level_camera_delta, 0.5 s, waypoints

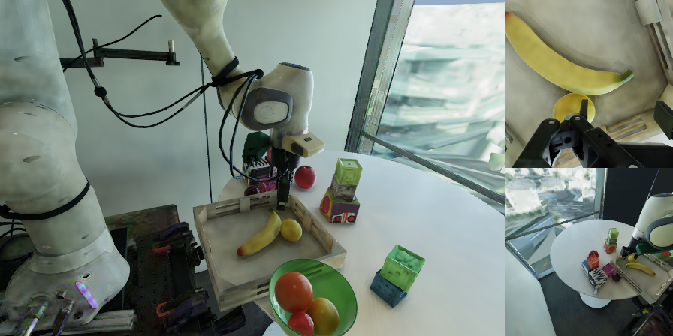R 91 402 554, -1 100 1, 10 -1 100, 72. Camera 488, 1 48 88, 100 -3 0

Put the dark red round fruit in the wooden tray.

R421505613499528499501
